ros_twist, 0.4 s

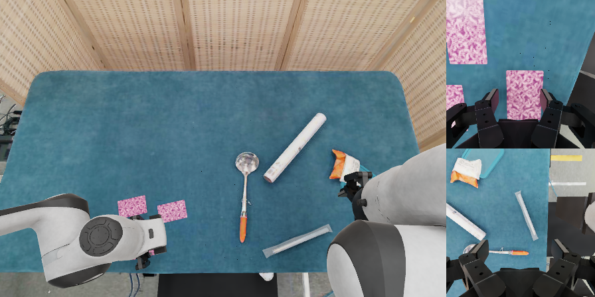R 329 -243 323, 1 -1 -100, -100 -5 -1, 85. L 268 222 35, 1 2 -100, -96 -29 -1, 57. Camera 243 -3 873, 37 2 -93, 6 -100 0

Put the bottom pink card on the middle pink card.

right_twist: {linear: {x: 0.000, y: 0.000, z: 0.000}, angular: {x: 0.00, y: 0.00, z: 0.00}}
right_gripper: {position: 0.085}
left_twist: {linear: {x: -0.016, y: 0.015, z: -0.018}, angular: {x: -0.01, y: 0.01, z: 0.00}}
left_gripper: {position: 0.076}
